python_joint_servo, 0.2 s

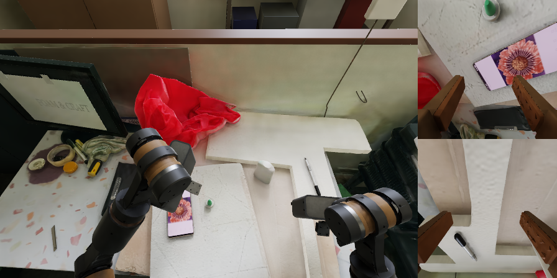R joints 137 -114 60 112 -25 -125 24, 452 -268 78, 28 -3 -96, 10 99 0, 60. L joints -135 -121 147 -106 12 131 57, 495 83 140, 18 -6 -98, -92 34 -19, 42. Base. Camera 271 -1 646, 61 3 -79, 1 -100 -3
right.servo_j([2.385, -1.983, 1.047, 1.960, -0.444, -2.176, 0.412])
right.gripper.move(0.060)
left.servo_j([-2.348, -2.103, 2.573, -1.850, 0.217, 2.290, 0.996])
left.gripper.move(0.042)
base.move(0.000, 0.000, 0.000)

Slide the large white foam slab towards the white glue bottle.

right.servo_j([2.434, -2.009, 1.027, 2.008, -0.468, -2.283, 0.398])
